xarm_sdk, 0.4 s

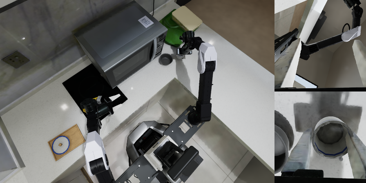R 415 -615 46, 27 -21 -94, -63 -78 -1, 52. L 405 4 155, -10 -96 -25, 42 -27 87, 75. Camera 164 69 926, 26 -23 -94, -66 -75 0
right.set_servo_cartesian([415.0, -615.3, 45.9, -179.6, -20.2, -39.1])
right.set_gripper_position(437)
left.set_servo_cartesian([405.1, 3.9, 155.4, 106.2, 25.7, 1.5])
left.set_gripper_position(631)

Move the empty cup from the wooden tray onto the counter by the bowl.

right.set_servo_cartesian([416.9, -615.9, 32.2, -179.4, -20.4, -39.0])
right.set_gripper_position(100)
left.set_servo_cartesian([405.2, 4.2, 155.6, 106.2, 25.6, 1.5])
left.set_gripper_position(640)
